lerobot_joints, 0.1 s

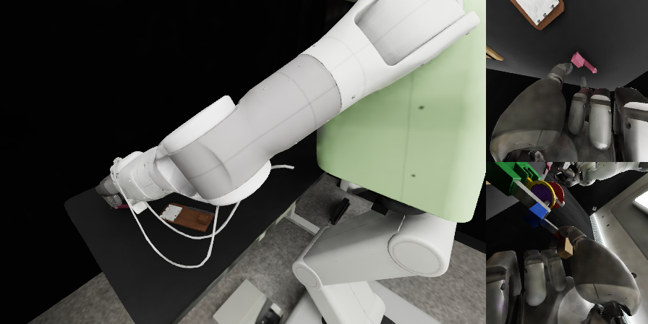R joints 68 -48 -8 81 -42 -30 32, 483 -88 201, 17 95 -25, -98 18 1, 16, tips -42 -83 194, -42 -107 195, -24 -79 96, -4 -83 91, 16 -88 80. L joints 55 -55 21 58 -91 -5 -12, 532 444 71, 23 -15 -96, 79 60 10, 30, tips -45 75 197, -44 113 197, -25 76 99, -5 79 94, 14 82 85. Camera -67 610 564, 53 -62 -57, -76 -65 0
{"right_j1.pos": 67.8, "right_j2.pos": -47.7, "right_j3.pos": -8.4, "right_j4.pos": 80.7, "right_j5.pos": -42.0, "right_j6.pos": -30.2, "right_j7.pos": 31.7, "right_grip.pos": 17, "right_thumb_x.pos": -42.3, "right_thumb_y.pos": -83.5, "right_thumb_z.pos": 194.3, "right_index_x.pos": -41.5, "right_index_y.pos": -107.4, "right_index_z.pos": 195.5, "right_middle_x.pos": -23.9, "right_middle_y.pos": -78.6, "right_middle_z.pos": 96.1, "right_ring_x.pos": -4.3, "right_ring_y.pos": -82.7, "right_ring_z.pos": 90.8, "right_little_x.pos": 16.3, "right_little_y.pos": -88.3, "right_little_z.pos": 79.6, "left_j1.pos": 54.9, "left_j2.pos": -54.8, "left_j3.pos": 20.7, "left_j4.pos": 58.4, "left_j5.pos": -91.5, "left_j6.pos": -5.2, "left_j7.pos": -11.5, "left_grip.pos": 31, "left_thumb_x.pos": -44.6, "left_thumb_y.pos": 74.9, "left_thumb_z.pos": 196.9, "left_index_x.pos": -43.7, "left_index_y.pos": 112.7, "left_index_z.pos": 196.7, "left_middle_x.pos": -24.8, "left_middle_y.pos": 76.3, "left_middle_z.pos": 99.4, "left_ring_x.pos": -4.7, "left_ring_y.pos": 78.7, "left_ring_z.pos": 94.2, "left_little_x.pos": 14.1, "left_little_y.pos": 82.2, "left_little_z.pos": 84.5}

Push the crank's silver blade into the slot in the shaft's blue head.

{"right_j1.pos": 65.1, "right_j2.pos": -47.5, "right_j3.pos": -4.7, "right_j4.pos": 80.0, "right_j5.pos": -44.4, "right_j6.pos": -29.1, "right_j7.pos": 30.9, "right_grip.pos": 0, "right_thumb_x.pos": -42.4, "right_thumb_y.pos": -83.4, "right_thumb_z.pos": 194.4, "right_index_x.pos": -41.6, "right_index_y.pos": -107.5, "right_index_z.pos": 195.5, "right_middle_x.pos": -23.9, "right_middle_y.pos": -78.6, "right_middle_z.pos": 96.1, "right_ring_x.pos": -4.3, "right_ring_y.pos": -82.7, "right_ring_z.pos": 90.7, "right_little_x.pos": 16.3, "right_little_y.pos": -88.3, "right_little_z.pos": 79.6, "left_j1.pos": 54.9, "left_j2.pos": -54.8, "left_j3.pos": 20.7, "left_j4.pos": 58.4, "left_j5.pos": -91.5, "left_j6.pos": -5.2, "left_j7.pos": -11.5, "left_grip.pos": 33, "left_thumb_x.pos": -44.4, "left_thumb_y.pos": 75.5, "left_thumb_z.pos": 196.7, "left_index_x.pos": -43.7, "left_index_y.pos": 112.6, "left_index_z.pos": 196.7, "left_middle_x.pos": -24.8, "left_middle_y.pos": 76.3, "left_middle_z.pos": 99.4, "left_ring_x.pos": -4.8, "left_ring_y.pos": 78.8, "left_ring_z.pos": 94.1, "left_little_x.pos": 14.1, "left_little_y.pos": 82.2, "left_little_z.pos": 84.5}
